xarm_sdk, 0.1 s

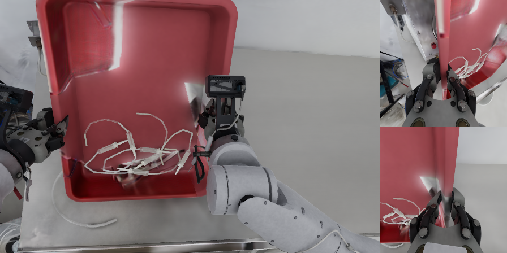R 537 -161 240, 82 -4 -57, -1 -100 4, 15. L 504 165 210, 70 -44 -56, -31 -90 31, 3. Camera 304 14 862, 27 -17 -95, -4 -99 17
right.set_servo_cartesian([537.2, -160.9, 239.7, 175.7, -55.3, 2.7])
right.set_gripper_position(106)
left.set_servo_cartesian([503.9, 165.1, 210.4, 151.2, -50.3, 3.6])
left.set_gripper_position(21)

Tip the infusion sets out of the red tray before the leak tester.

right.set_servo_cartesian([535.7, -119.5, 248.1, 177.1, -62.9, 2.1])
right.set_gripper_position(0)
left.set_servo_cartesian([503.3, 210.7, 218.0, 150.1, -58.2, 6.1])
left.set_gripper_position(0)
